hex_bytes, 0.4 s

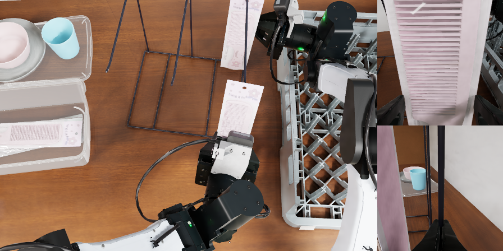R 123 719 518, -95 0 30, 30 -3 95, 4. L 83 722 250, 21 32 92, 98 0 -22, 60. Camera 892, 0 93 37, 100 0 0

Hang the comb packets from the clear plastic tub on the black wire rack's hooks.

800800800800800800FFF7F57F886D800800800CCB
